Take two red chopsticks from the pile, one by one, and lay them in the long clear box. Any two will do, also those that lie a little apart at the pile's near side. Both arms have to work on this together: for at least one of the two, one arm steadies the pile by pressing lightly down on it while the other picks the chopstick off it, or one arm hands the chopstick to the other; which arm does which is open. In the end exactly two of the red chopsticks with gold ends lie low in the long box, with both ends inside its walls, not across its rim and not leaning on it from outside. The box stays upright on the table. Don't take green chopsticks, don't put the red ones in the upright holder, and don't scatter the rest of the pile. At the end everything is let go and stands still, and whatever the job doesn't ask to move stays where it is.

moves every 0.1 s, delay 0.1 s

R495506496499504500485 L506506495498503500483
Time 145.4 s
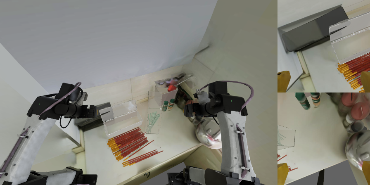C548 R574635332499590544600501500094 L423634333500589545600499502094

R491512493497508500485 L511512491497506500483
R485517488496513500478 L519520484495511500475
R484517485497519499485 L524522479495514500482
R488512487499518499493 L521515481497513500492
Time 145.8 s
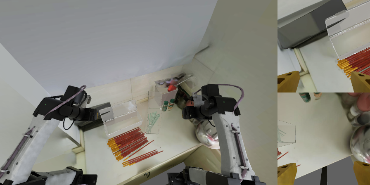C548 R569642330500593537600502496069 L426639330501592539600501496064

R490513488499521500485 L522516481497513500483
R489515487498522500485 L523519480496514500483
R489514488498520500493 L521518481496513500492
R489514488499522500485 L522518481496514500483
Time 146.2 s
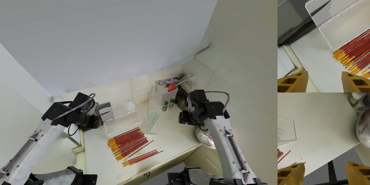C548 R563648325506595530598500481051 L433647324505594533598501482044

R488516486498523501485 L524519480496515500483
R490514487499521501493 L521517481497514500492
R489515487499522501485 L521519481496514501482
R487517486499522501485 L523520479496515501482
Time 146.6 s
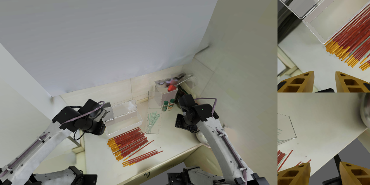C548 R558655321510597523593499464033 L440654319508596526595501468022

R488515487499520501493 L521518481496513501492
R488516487499521502500 L521520481496513501500
R486518487499522502500 L523522480495514502500
R488516489499520502500 L521521481495513502500
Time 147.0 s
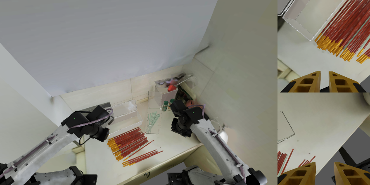C548 R552662316512598516586497450022 L447661313509597520589501455009

R486517490499521503500 L522523481495513503500
R484519490499522503500 L523525480495514504500
R485518490498519503500 L520523482495513504500
R483520489498520504500 L520524481494513504500
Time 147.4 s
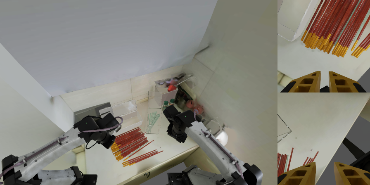C548 R548668312513599510576496435022 L455668307508599514581501442009

R480522488498521506500 L522525480495514504500
R481520488497519505500 L520523481495513503500
R481522488497519506500 L519526481495513504500
R479525488497520506500 L520528481495513504500
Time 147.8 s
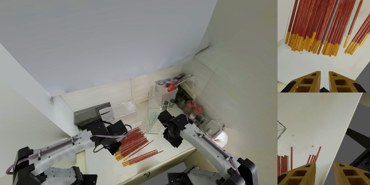C548 R543675308512599506564497424022 L462676301505600508573501431009

R481525486497519506500 L519529481495513505500
R482526486496519506500 L516529482495512505500
R483526488497517505500 L514526484497510504500
R484525489497515505500 L512524486497509503500
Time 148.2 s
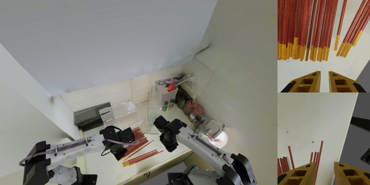C548 R537684305507600502551498414022 L468685296501600503564502423009

R487522490497513504500 L509521488497508503500
R491515492498511503500 L506516491498506502500
R492512493498508502500 L504513492498505502500
R493511495499507502500 L504511493498505501500
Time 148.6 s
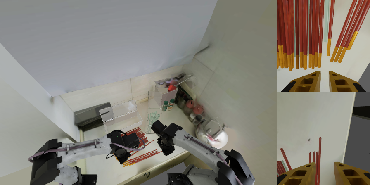C548 R534691302504600499541498409022 L471691294499600501559502419009

R493511496499506502500 L504511494498504501500
R494510496499505502500 L503510494498504502500
R495509496499504502500 L502509494499504502500
R495508496498504502500 L503509495499504501500
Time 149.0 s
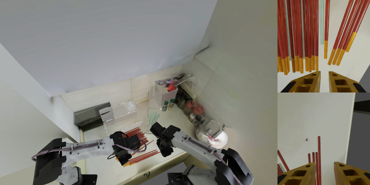C548 R533694301502600499537498407022 L472694293498600500557502418009

R495508496498504501500 L503509495499504501500
R495506497499503501500 L502508496499503501500
R496504498 L501506496499503501500
R497502499 L500504497
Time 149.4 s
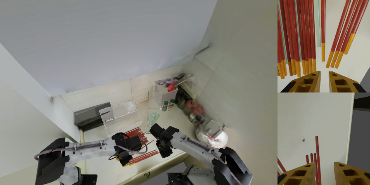C548 R532696300502600498534497406022 L473695292497600500555502417009

R497501499 L500503497
R497501499 L500503497
R497501499 L500503497
R498501499 L500503497
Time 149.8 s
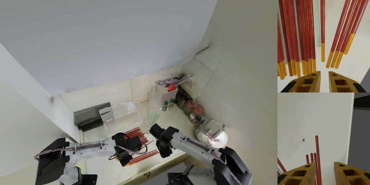C548 R532696300502600498533498406022 L473696292497600500554502416009

L500502498
hold
hold
hold
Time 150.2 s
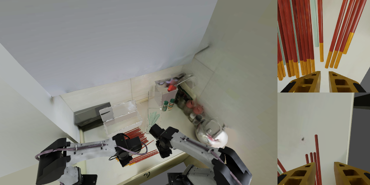C548 R531696300501600498533497406022 L473696291497600500553501415009

R501504506500499500500 L501504506
R503508512 L502508512
R503512510 L501513510
R504515505 L499515508
R504515501499497500500 L497516504
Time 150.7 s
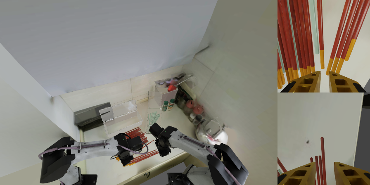C548 R531699303501600498532498405022 L475700293498600500552501415009

R504514501 L496515503
R503510501 L496512503
R503508501 L497509504
R503507501 L498508504
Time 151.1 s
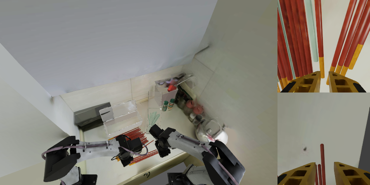C548 R531704302500600497533497406022 L475704293497600500551501414009

R503508501 L498509504
R503508501 L497509504
R503506501 L497506503
R502504501 L496507503
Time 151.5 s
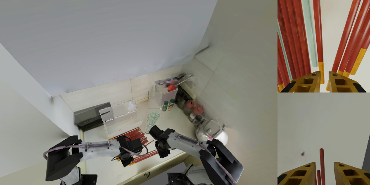C548 R531707302500600497534497406022 L475706293498600500551501414009

R502503502 L496508503
R502502502 L495508503
R502501501 L495508503
R503501501 L495508503
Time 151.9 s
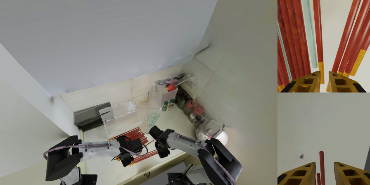C548 R531708302501600497534497406022 L475707293498600500551501414009

R502500502 L495508503
R502500502 L495508503
L495508503
L495508503
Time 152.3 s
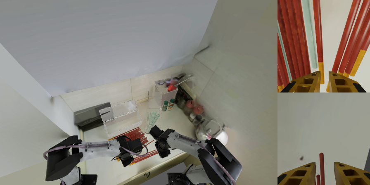C548 R532708303501600497534497406022 L475707293498600500551501414009

L494508503
L494508502
L494508502
L494508503
L495508502
L494508502
L494501503
R500501500 L494495504
L495494504
L496493505
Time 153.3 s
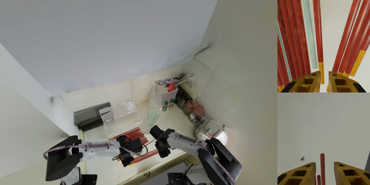C548 R532708303500600497535497406022 L475706293498600500551501414009

R500501499 L498492505
L499492505
L501492505
L502492505
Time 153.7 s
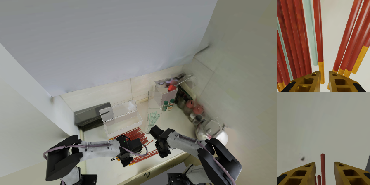C548 R532708303500600497535497406022 L474706293497600499551501414009

L502493505
L502494505
L502496505
L502499505
L502501505
L501503505
L501506504
L500507504
L499509503
L498509503
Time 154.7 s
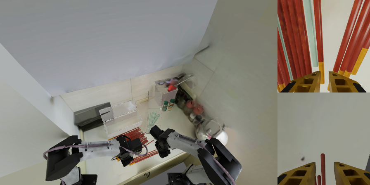C548 R532708303500600497535497406022 L475706293498600500551501414009

L496508502
L495508502
L495509502
L495508502
L495508501
L494508501
L494508501
L494508501
L494508501
L494508501
L494508501
L494508501
L495498502
L495489502
L496485503
